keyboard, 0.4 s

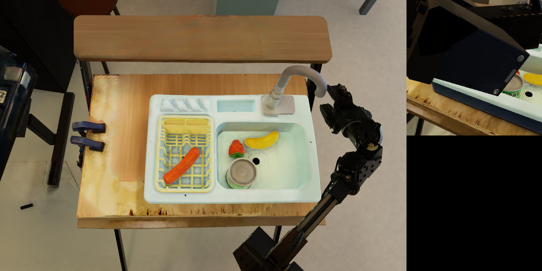R 285 602 302, -12 48 87, -6 -88 48, 41. Camera 766, 3 94 34, 100 -4 0

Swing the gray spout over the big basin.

> a1 w3
